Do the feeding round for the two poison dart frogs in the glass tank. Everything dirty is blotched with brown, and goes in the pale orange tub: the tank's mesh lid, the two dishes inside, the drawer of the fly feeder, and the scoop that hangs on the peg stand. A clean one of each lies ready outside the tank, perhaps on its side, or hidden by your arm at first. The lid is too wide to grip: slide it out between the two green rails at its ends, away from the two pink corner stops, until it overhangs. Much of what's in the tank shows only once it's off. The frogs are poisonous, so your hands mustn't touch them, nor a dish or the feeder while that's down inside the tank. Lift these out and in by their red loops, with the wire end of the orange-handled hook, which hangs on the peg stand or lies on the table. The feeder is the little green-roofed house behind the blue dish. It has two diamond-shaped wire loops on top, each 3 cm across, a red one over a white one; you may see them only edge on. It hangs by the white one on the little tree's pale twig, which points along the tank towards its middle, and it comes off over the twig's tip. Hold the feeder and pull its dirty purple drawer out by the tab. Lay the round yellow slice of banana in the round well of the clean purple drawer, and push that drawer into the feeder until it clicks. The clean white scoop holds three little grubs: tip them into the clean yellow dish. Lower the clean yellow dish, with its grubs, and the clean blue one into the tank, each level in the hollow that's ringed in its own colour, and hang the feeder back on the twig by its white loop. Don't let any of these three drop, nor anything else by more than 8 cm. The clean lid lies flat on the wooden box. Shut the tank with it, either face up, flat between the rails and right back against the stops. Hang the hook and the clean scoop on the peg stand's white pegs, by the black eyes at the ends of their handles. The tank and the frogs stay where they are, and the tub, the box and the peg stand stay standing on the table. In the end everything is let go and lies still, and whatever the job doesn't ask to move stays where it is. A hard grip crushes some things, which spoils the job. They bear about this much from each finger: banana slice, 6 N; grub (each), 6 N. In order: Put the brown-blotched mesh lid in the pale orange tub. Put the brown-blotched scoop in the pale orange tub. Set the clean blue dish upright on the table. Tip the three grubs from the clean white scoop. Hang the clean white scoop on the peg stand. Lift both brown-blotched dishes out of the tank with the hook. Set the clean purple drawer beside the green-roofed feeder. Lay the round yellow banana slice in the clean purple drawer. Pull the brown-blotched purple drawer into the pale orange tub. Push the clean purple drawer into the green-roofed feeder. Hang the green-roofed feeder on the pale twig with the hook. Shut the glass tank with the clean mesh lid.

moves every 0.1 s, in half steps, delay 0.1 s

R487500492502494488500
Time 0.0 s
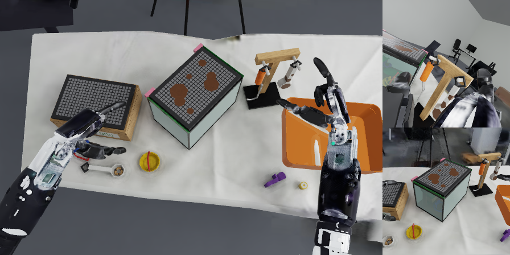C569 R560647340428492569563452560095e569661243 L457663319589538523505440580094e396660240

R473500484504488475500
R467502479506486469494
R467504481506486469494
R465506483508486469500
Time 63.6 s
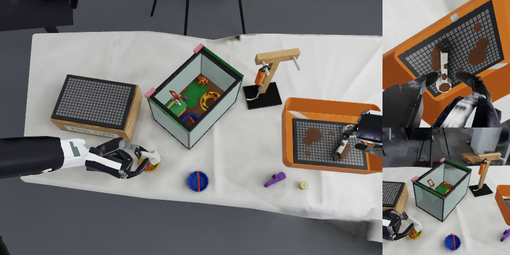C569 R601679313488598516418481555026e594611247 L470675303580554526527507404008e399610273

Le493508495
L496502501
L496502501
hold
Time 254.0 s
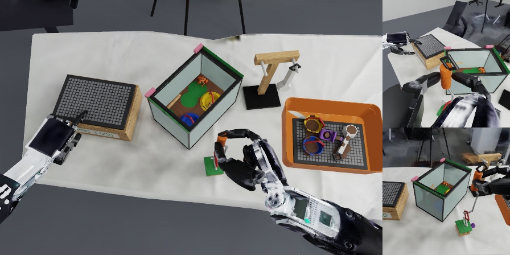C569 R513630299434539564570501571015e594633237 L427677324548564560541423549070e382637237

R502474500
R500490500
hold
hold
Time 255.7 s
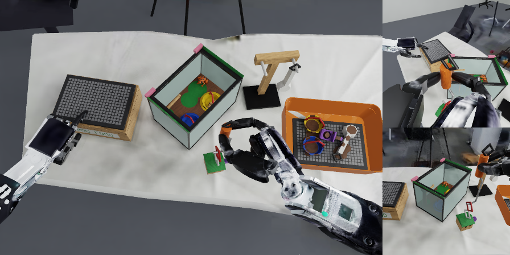C569 R514620300427539556561502579015e596623239 L427677324548564560541423549070e382637237

R508410580505474495490
R497418587506476499490
R485438579502478502490
R482454567502482500490e463450552
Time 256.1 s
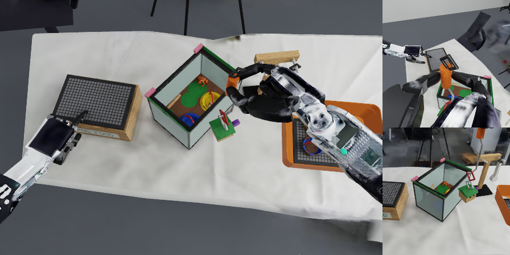C569 R516604316418539542545500589015e593609247 L427677324548564560541423549070e382637237

R481462561502482500490e462450546
R487470538502490500490
R484480541500490500490
R480484555500484500490
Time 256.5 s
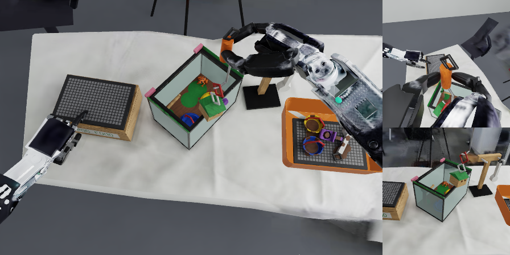C569 R513598327414539533536500593015e587602255 L427677324548564560541423549070e382637237

R475480566500482500490
R480486541500488500490
R474496540500486500490
R468506555500480498490
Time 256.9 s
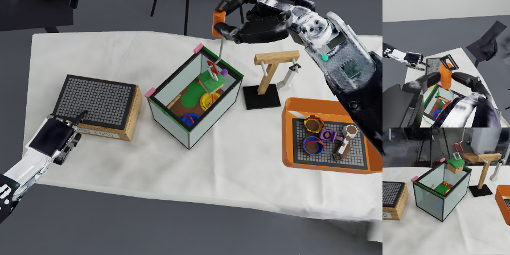C569 R510595336411539526528500596015e579600263 L427677324548564560541423549070e382637237

R459510565500480498490
R469506539500488500490
R475530520500492500490
R479556519500490500490
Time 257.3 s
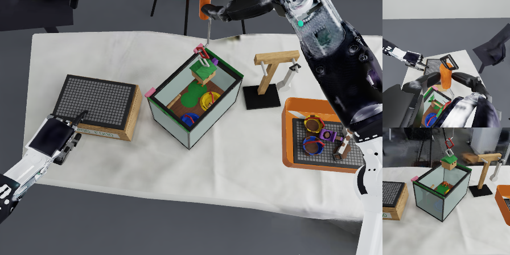C569 R505597347409539515516499599015e565599272 L427677324548564560541423549070e382637237

R482550515496494501490
R489552508
R493562505
R490574503
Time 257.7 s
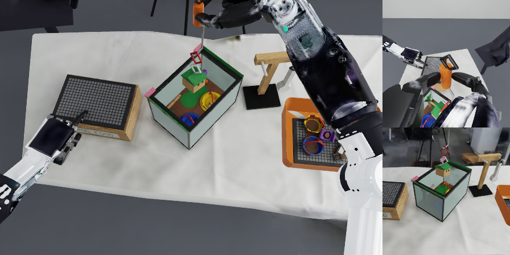C569 R502606350409539512513499599015e561603274 L427677324548564560541423549070e382637237

R490572503
R489568506
R489562506
R492544503
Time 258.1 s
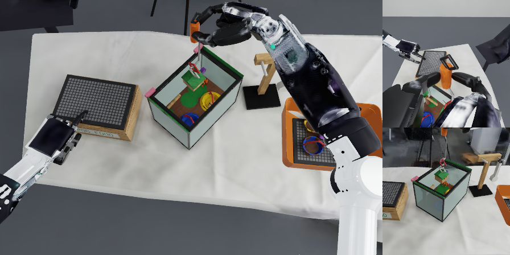C569 R501619351409539512512499599015e561609275 L427677324548564560541423549070e382637237

R490534497
R487530492
R484530490
R489522494
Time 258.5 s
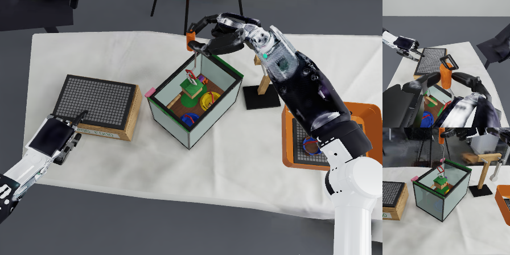C569 R499625351409539512513499599015e560612275 L427677324548564560541423549070e382637237

R489518494
R491516493
R491514493
R491514493
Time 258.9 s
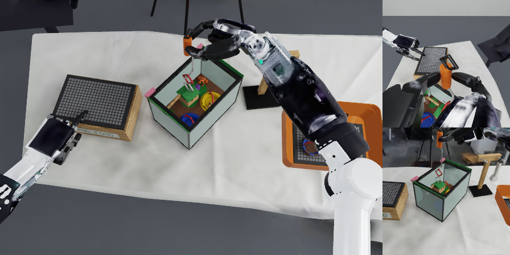C569 R497627350409539512512499599015e560614275 L427677324548564560541423549070e382637237

R491514493
R491514493
R493510495
R495508497
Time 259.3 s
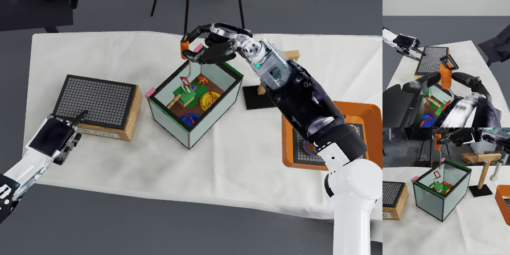C569 R496629349409539512512499599015e561614275 L427677324548564560541423549070e382637237

R498506498
R498506498
R498506498
R498506498
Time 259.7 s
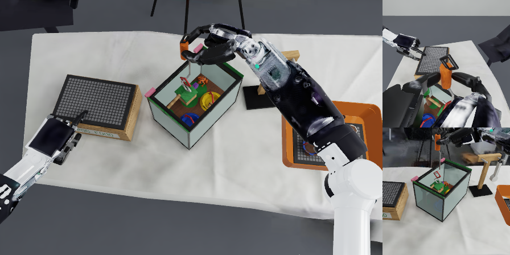C569 R496629348409539512512500599015e561615275 L427677324548564560541423549070e382637237

hold
hold
hold
hold
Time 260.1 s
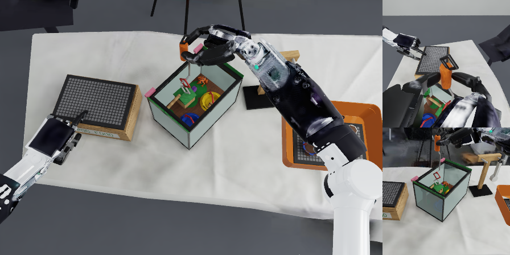C569 R495630348409539511512500599015e561615275 L427677324548564560541423549071e382637237

hold
hold
hold
hold
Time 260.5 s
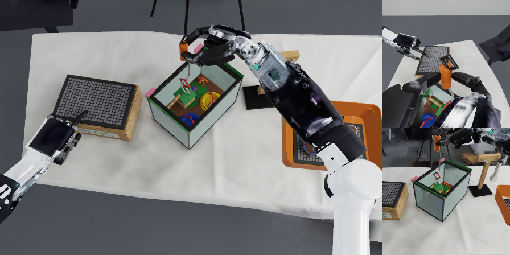C569 R495630348409539511512500599015e561615275 L427677324548564560541423549071e382637237

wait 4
R493502491500494498491
R483504480499490496491
R476502475500492498491
R476500475
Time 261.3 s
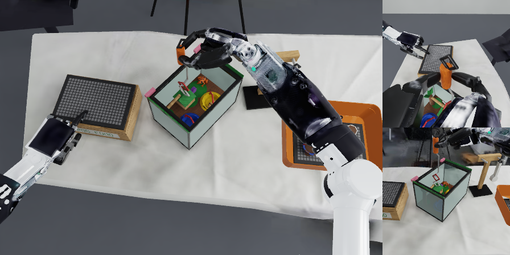C569 R493631346409540507508500600015e561615275 L427677324548564560541423549071e382637237

R480500477
R482500476
R492508487
R501518496
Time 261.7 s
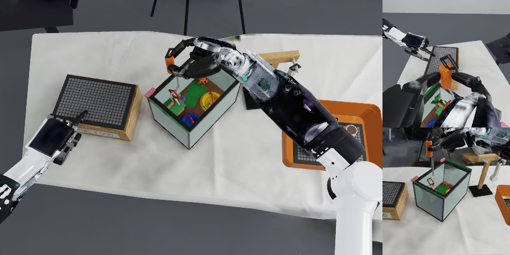C569 R488631341409541507507500600015e562616274 L427677324548564560541423549071e382637237

R504524501
R502526502
R510516511
R519506519
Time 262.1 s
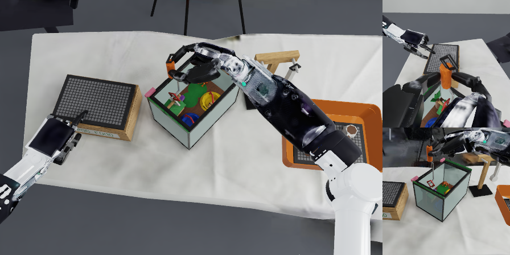C569 R489635341409540507507500600015e562618274 L427677324548564560541423549071e382637237

R522500523
R517496522
R508478513
R501458504
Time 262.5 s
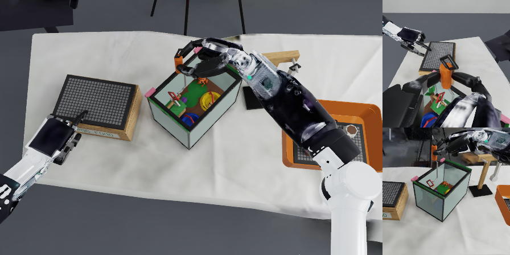C569 R492636345409540507508501600015e561618275 L427677324548564560541423549071e382637237

R500434502
R504420501
R502428502
R502444502
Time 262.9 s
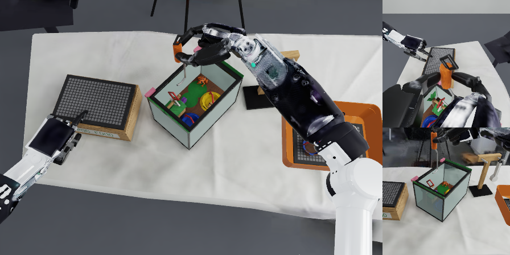C569 R492625345409541506507501600015e561612275 L427677324548564560541423549071e382637237

R502470502
R502484502
R502494502
R502494502
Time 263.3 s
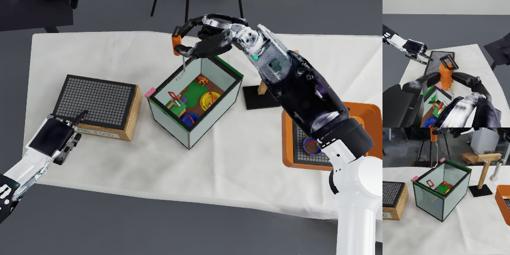C569 R492620345409541507507500600015e561610275 L427677324548564560541423549071e382637237

R502494502
R502494502
R502494500
hold
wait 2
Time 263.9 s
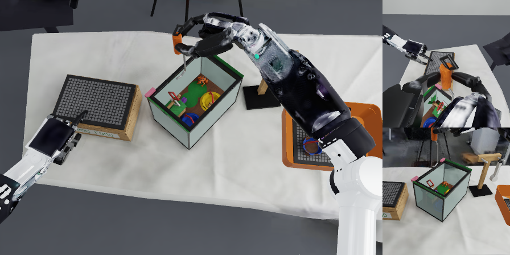C569 R493619345409540507508500600015e562609275 L427677324548564560541423549071e382637237

hold
R520498495498510488491
R541496488497518478491
R559498485496524474491
R564506483496528472491
R568514482495528477491
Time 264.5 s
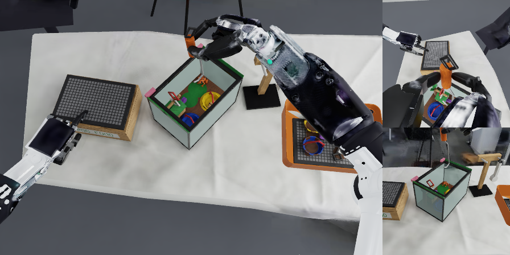C569 R501619343417554518522501598015e569606271 L427677324548564560541423549071e382637237

R570522484495528480491
R551522489496518486491
R547528489497518492491
R555536486497524492491
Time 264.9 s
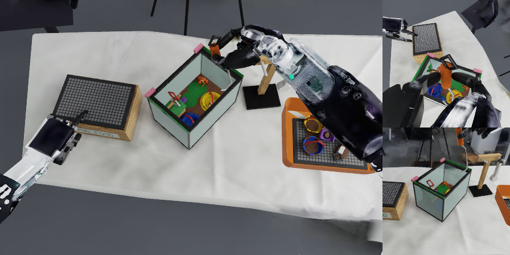C569 R512622340429564529538500593015e578604265 L427677324548564560541423549071e382637237

R560540485495524493491
R559544487498522498491
R557550488500524502491e535512465
R559556485499524504491e535510463
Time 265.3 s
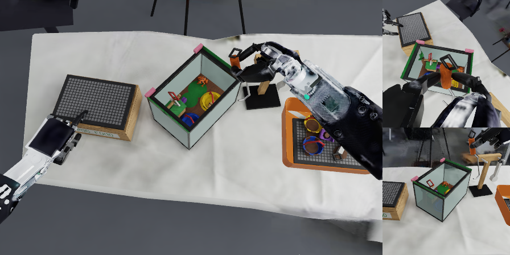C569 R523629338436566540553499585015e584606259 L427677324548564560541423549071e382637237

R539536490500514502491
R537542491503516506491
R541552490508520511491
R545560487504520512491e524522468
